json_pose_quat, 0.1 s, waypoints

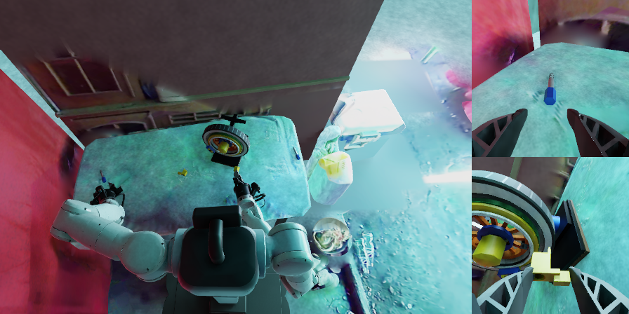R 451 -74 85, 97 16 -20, -13 -37 -92, 39. L 432 574 43, 78 41 -48, 46 -89 0, 45. Camera -169 -33 1320, 50 -3 -86, -5 -100 0
{"right": {"position": [0.451, -0.074, 0.085], "rotation": [0.404, -0.669, 0.392, -0.486], "gripper": 0.039}, "left": {"position": [0.432, 0.574, 0.043], "rotation": [0.121, -0.834, -0.207, -0.497], "gripper": 0.045}}

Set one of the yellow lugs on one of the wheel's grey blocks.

{"right": {"position": [0.476, -0.049, 0.089], "rotation": [0.462, -0.626, 0.410, -0.476], "gripper": 0.025}, "left": {"position": [0.433, 0.574, 0.044], "rotation": [0.122, -0.834, -0.208, -0.496]}}
